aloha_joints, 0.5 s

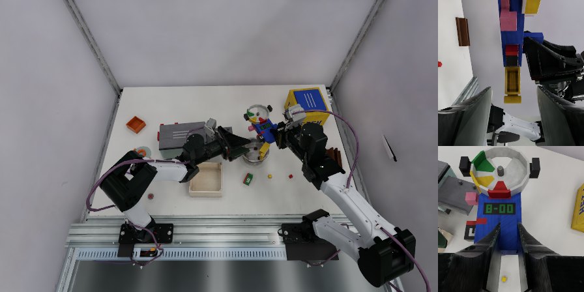R joints 21 54 40 -1 -4 -1, 313 -172 254, 88 41 -24, 42 -91 0, 16. L joints -43 97 39 58 22 -91, 268 -66 223, 44 -90 1, 1 1 100, 53. Camera -177 15 966, 51 2 -86, 0 -100 -2
[-0.743, 1.689, 0.674, 1.004, 0.377, -1.584, 0.63, 0.371, 0.936, 0.704, -0.025, -0.062, -0.009, 0.19]

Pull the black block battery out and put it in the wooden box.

[-0.735, 1.738, 0.735, 0.979, 0.396, -1.571, 0.63, 0.369, 0.936, 0.700, -0.027, -0.075, -0.009, 0.00]
